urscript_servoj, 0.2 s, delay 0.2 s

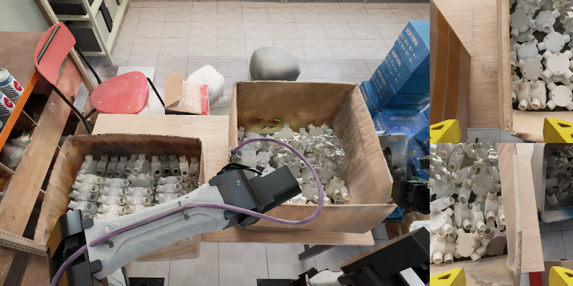R joints -64 87 73 -54 -32 -53, 228 -492 398, 62 -4 -79, -7 -100 -1, 51. L joints -65 97 85 -60 -33 -60, 235 -67 406, 60 -1 -80, -1 -100 0, 51. Camera -15 -10 993, 53 0 -85, 1 -100 0
servoj([-1.1089, 1.5178, 1.2687, -0.9490, -0.5643, -0.9318]) # right
rq_move(117) # right
servoj([-1.1371, 1.6905, 1.4863, -1.0545, -0.5693, -1.0386]) # left
rq_move(116) # left

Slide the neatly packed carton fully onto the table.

servoj([-1.1047, 1.5153, 1.2679, -0.9680, -0.5521, -0.9321]) # right
rq_move(114) # right
servoj([-1.1345, 1.6918, 1.4888, -1.0707, -0.5879, -1.0539]) # left
